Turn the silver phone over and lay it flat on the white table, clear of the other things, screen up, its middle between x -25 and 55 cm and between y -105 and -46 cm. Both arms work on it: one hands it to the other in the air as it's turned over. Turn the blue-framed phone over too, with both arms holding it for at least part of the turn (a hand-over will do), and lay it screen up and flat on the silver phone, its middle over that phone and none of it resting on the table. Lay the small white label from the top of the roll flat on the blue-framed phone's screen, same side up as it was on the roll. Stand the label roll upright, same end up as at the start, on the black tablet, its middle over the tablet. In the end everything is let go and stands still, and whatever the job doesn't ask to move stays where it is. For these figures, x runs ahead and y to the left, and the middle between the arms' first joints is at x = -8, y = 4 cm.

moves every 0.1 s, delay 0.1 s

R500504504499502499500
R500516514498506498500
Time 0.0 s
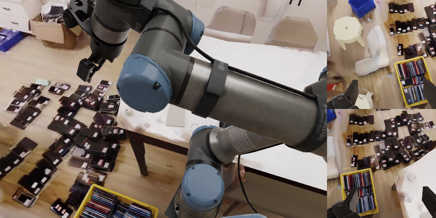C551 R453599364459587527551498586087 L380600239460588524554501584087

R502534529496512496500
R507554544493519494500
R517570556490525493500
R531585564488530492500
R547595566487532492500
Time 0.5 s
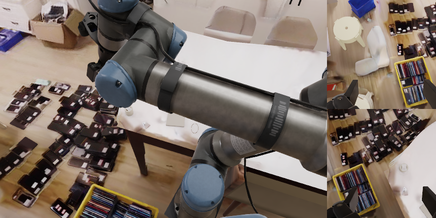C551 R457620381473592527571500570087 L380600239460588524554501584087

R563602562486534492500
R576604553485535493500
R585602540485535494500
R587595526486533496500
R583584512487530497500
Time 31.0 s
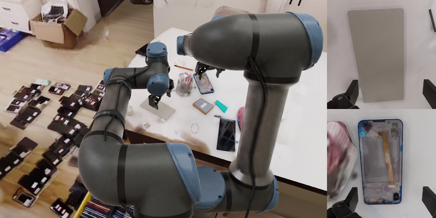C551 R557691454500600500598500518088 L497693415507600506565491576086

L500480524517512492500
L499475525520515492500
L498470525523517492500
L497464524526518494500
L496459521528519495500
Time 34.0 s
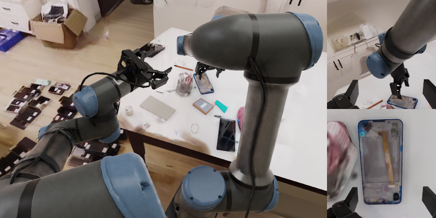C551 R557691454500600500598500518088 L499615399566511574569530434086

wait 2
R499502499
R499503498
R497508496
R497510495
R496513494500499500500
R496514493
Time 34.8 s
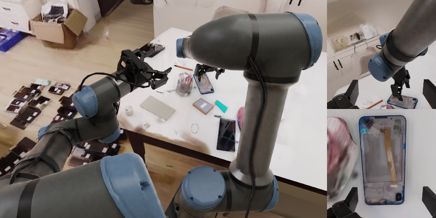C551 R556694452500600500598500518088 L499615399566511574569530434086

R496516494
R497516495500499499500
R498516498
R499517498
R499516499
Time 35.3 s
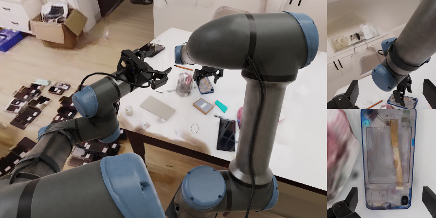C551 R555700450501600500598499519088 L499615399566511574569530434086

R500515499
R500512500
R500510500
R500507500
R500504500
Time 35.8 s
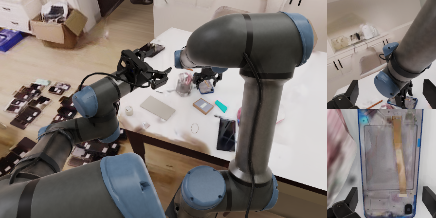C551 R555705450501600500598499519088 L499615399566511574569530434086

R500502500
hold
R500502500500500500460
R500502500500500500460
R500501500500500500460
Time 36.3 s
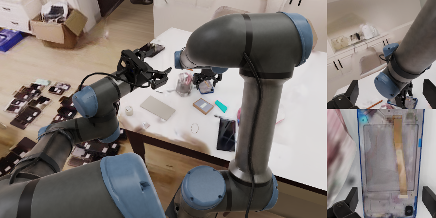C551 R555705450501600500598499519081 L499615399566511574569530434086

R500500499500500500460
R500500499500500500460
R500500499500500500460
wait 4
R500498499
R500497499
R500492499
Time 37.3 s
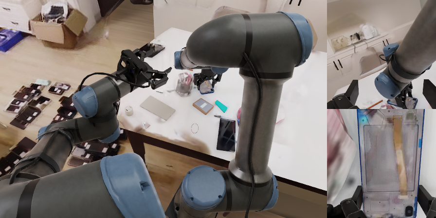C551 R555705450501600500598499519075 L499615399566511574569530434086

R500487501
R500482501
R500482502
R500482501
R500482502
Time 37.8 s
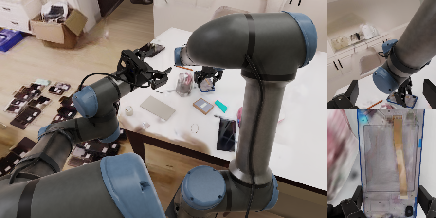C551 R555700449501600499598500519075 L499615399566511574569530434086

R500481502
R500481502
R500482501
R500482501
R500482502
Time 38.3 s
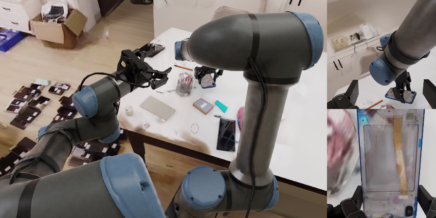C551 R555693449501600499598499519075 L499615399566511574569530434086

R500481502
R500481502
R500481501
R500482501
R500482501
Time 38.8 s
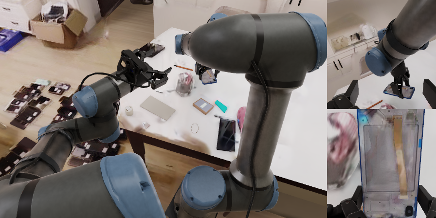C551 R555686450501600499598499519075 L499615399566511574569530434086

R500483502
R500484502
R500488501
R500492501
R500495501
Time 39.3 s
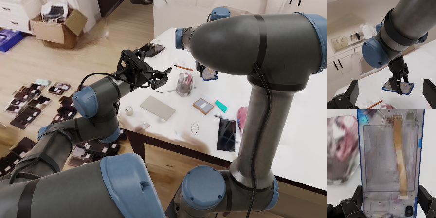C551 R555681450501600499598499519075 L499615399566511574569530434086

R500497501
R500497501
R500497501
R500497501
R500498501
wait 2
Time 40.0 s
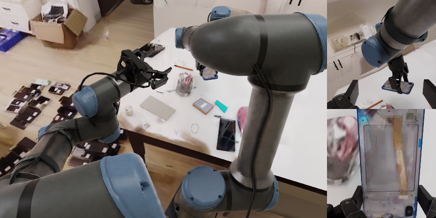C551 R555680450501600500598500519075 L499615399566511574569530434086

hold
R499500499499500501490
R497501496498500502490
R494502491495499502490
R491504486492499503490
R488504481488498504490
R484503476486498506490
R482501471484498507490
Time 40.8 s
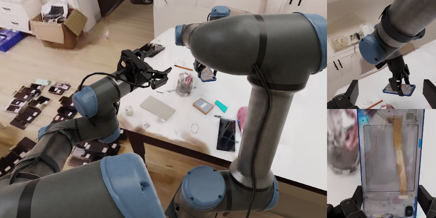C551 R551680444496599489598506520075 L499615399566511574569530434086

R479499467482499508490
R478495464480499509490
R476491462479500509490
R475485460478500510490
R474480459477502510490
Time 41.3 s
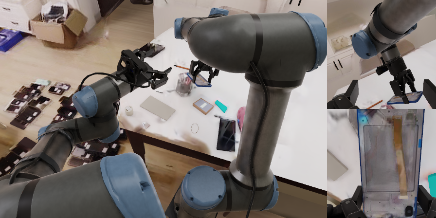C551 R542677429483590461595525517075 L499615399566511574569530434086

R473474458476502511490
R472468459475503510490
R472463461474504510490
R472457465474505509490
R473453469475507509490
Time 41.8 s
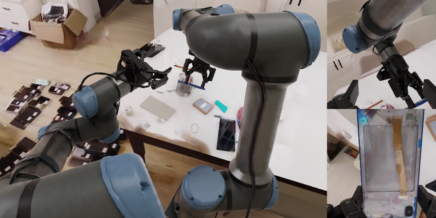C551 R530663411468565431590543499075 L499615399566511574569530434086

R473450473475507509490
R474449477475508508490
R474447482476508507490
R475447487477509505490
R477448492478509505490
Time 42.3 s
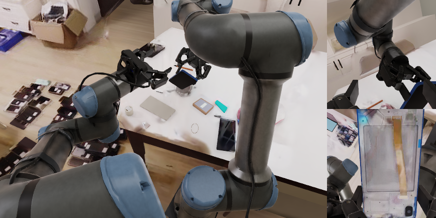C551 R518639400452531418582548471075 L499615399566511574569530434086

R479451496479509504490
R480454500481508503490
R481458502483508502490
R483463504484507501490
R486468505486507501490
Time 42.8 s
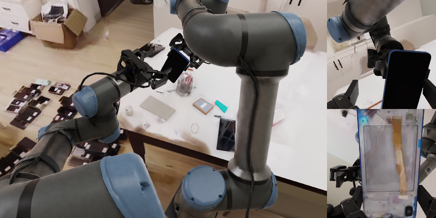C551 R509618398440503420574540446075 L499615399566511574569530434086

R488474506488505500490
R490479505490504500490
R493485504493503500490
R496491502495502500490
R498497502
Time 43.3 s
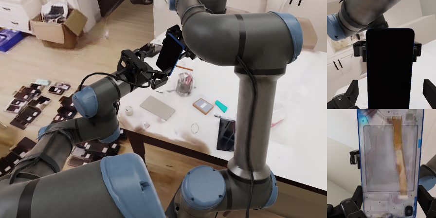C551 R504607400435491425570531435075 L499615399566511574569530434086

hold
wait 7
R498500498 L502500502
R497500496 L503500504
R495499494 L505500507
R494498492 L506501508
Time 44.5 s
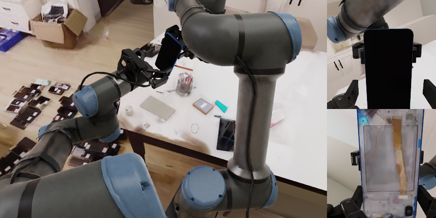C551 R503607400434489425570529434075 L499614399566510574569530434086

R494498492 L506501508
R495499494 L505501506
R497499496 L505502504
R498499497 L503502502
R499499498 L502502501
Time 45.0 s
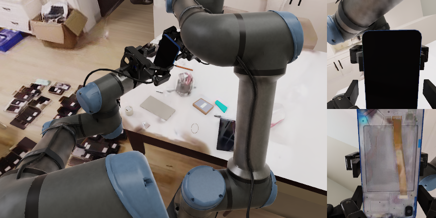C551 R501606398434489425570529434075 L501614402566510574569530434086

L501502501501500500460
L501502501501500500460
L501502501500500500460
R501499499 L500501500499500500460
R501499499 L500501500499500500460
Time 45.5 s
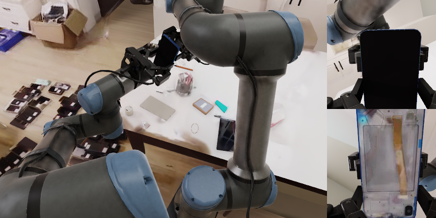C551 R501606398434489426569529434075 L501614402566510574569531434075

R501498499 L500501499500500500460
R501498499
R501499499
hold
hold
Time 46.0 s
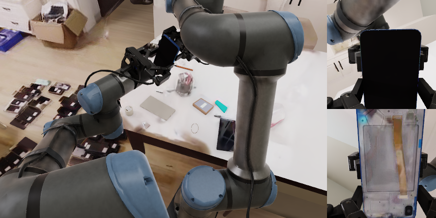C551 R501606397434490425570530435075 L501614402566510574569531434075

R500499499500500500514 L500501500
R500499499500500500513
R500499500500500500513
R500500500500500500510
R500500502 L499500499
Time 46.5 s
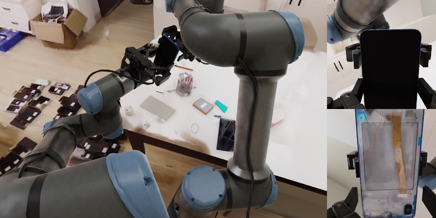C551 R501606397434490425570530435088 L501614402566510574569531434075

R501499503 L498498498
R504496506 L496494495
R507494508 L494490493
R507494509 L493489492
R506495508 L494489493
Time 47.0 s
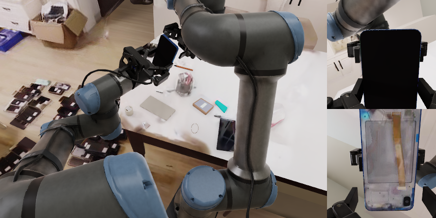C551 R503604399434490425570530435088 L500613400566510574569530434075

R503497505 L496492495
R502499503 L497494497
L498497499
R500501502 L499498499
hold
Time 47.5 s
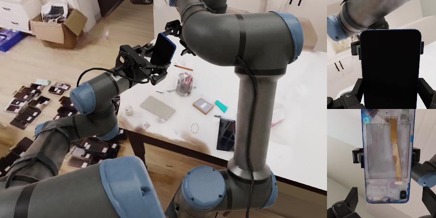C551 R504602400434490425570530435088 L498611399566510574569530434075

hold
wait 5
R501501499502500500500
R504504497506498500500
R508508494512495500500
R512512492517492500500
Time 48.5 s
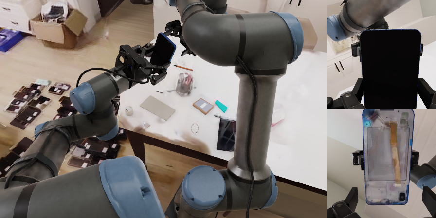C551 R505604400435493424570532437088 L498610399566510574569531434075

R516517493523490499500
R519521498527488497500
R522524504531487495500
R523525512533487494500
R524524521536488493500
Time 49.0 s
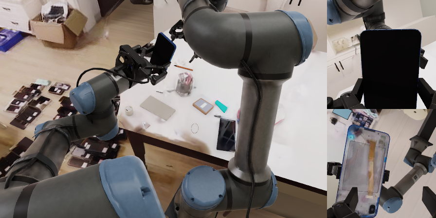C551 R513613400449526418580549466088 L498610399566510574569531434075

R525520531537489491500
R525515540537490490500
R524507546536492489500
R522499550535494490500
R521491549533497490500
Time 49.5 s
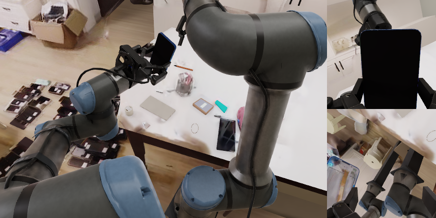C551 R524621416469574441590544507088 L498610399566510574569531434075

R518486546529498491500
R515484539524499492500
R511486530518499494500
R507489518511500497500
R502494507505500499500
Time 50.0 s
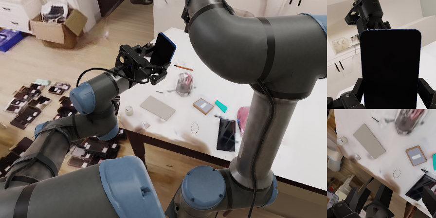C551 R531616434480594473593527524088 L498610399566510574569531434075

R500497501
hold
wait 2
L500501502499499499490
L499503508496498497490
L497508516491496495490
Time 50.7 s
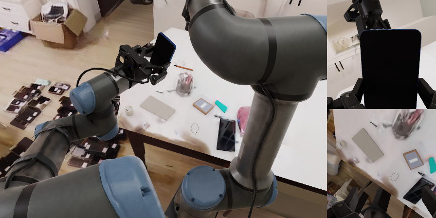C551 R531614435480595476594525524088 L498610399566510575570530435075

L496515525486495492490
L494522532481493490490
L493527538478491488490
L493533542474489487490
L494540543471487487490
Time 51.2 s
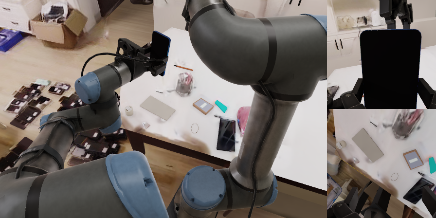C551 R531614435480595476594525525088 L495618412560521577579503438075

L494547543468485486490
L495553540467483487490
L496558536465481487490
L498562530464480488490
L498565523464479490490
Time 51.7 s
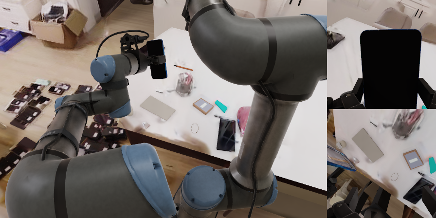C551 R531614435480595476594525525088 L492640429547549574587461470075

L499566515464478492490
L500566507465477495490
L501563499466477497490
L501560492467477499490
L501555486469478501490
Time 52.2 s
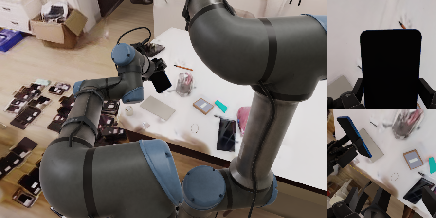C551 R531614435480595476594525525088 L491668434531580552583451528075

L501550481471478504490
L501544478474480506490
L500537476476482507490
L499532475479485507490
L499525476482487508490
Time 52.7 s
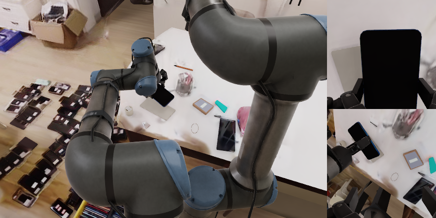C551 R531614435480595476594525525088 L490688425512597520569477569075

L499520478485489508490
L500515482488491507490
L500511486492493505490
L501507492495496503490
L501504496498499502490
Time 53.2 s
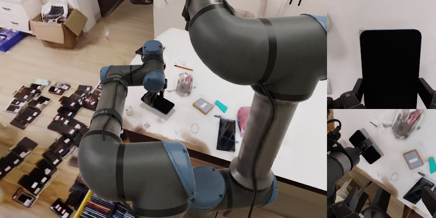C551 R531614435480595476594525525088 L490695416501600502559498581075

L501503499
L501503499
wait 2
L501503500
L501506500499500499490
L501512500
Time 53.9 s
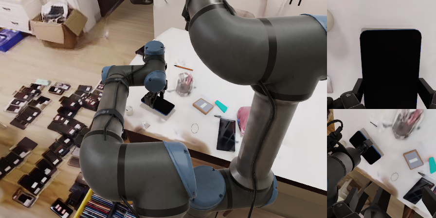C551 R531614435480595476594525525088 L490695416499600501558500581075

L501515499
L499511500
L499510499
L499510500
L499509500
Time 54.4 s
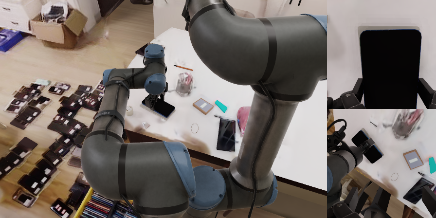C551 R531614435480595476594525525088 L490700416500600500558500581075

L499508500
L499505499
L499504499
L499502499499500499514
L499500500500500499512
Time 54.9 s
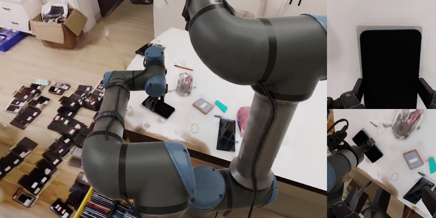C551 R531614435480595476594525525088 L490702416500600500558500581075

L498500500500500500512
L498501500500500500507
L499497501
L501495500
L500493500
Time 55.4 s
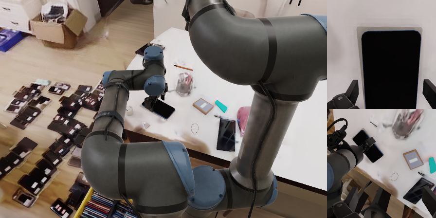C551 R531614435480595476594525525088 L490701416501600500559500581086

L500489500
L500484500
L500482500
L500482500
L500483501
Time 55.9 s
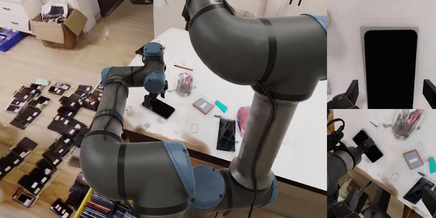C551 R531614435480595476594525525088 L490697415501600499559500581086

L500486501
L500490501
L500494500
L500496500
L500498500
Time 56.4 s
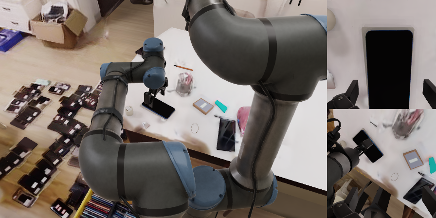C551 R531614435480595476594525525088 L490692416501600499559500581086

hold
hold
L484490499
L442465494502500499500
L387433482504499498500
L409446483504499498500
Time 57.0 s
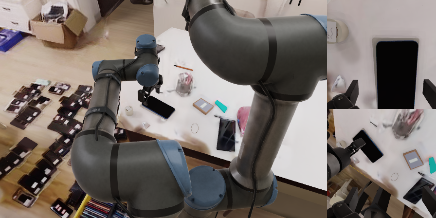C551 R531614435480595476594525525088 L472682413502600501558498581086

L390433469505498498500
L372423448506499499500
L384430452505499499500
L397436440506499500500
L404440430506499500500
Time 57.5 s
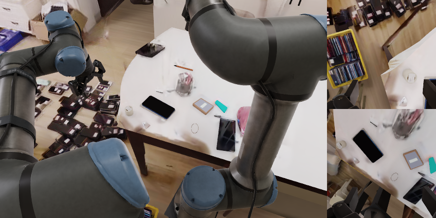C551 R531614435480595476594525525088 L427654397504600509557491582086

L416448437505498501500
L443461449504499501500
L466477465
L470480469
L494495493
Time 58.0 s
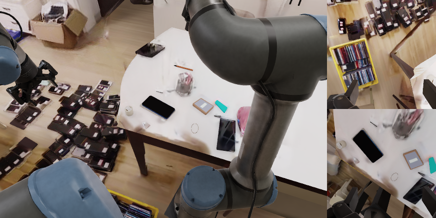C551 R531614435480595476594525525088 L396635372503599515555486582086

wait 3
R496504502
R485514505501497498500
R468529508502494497500
R451545509503491496500
R437557507505489496500
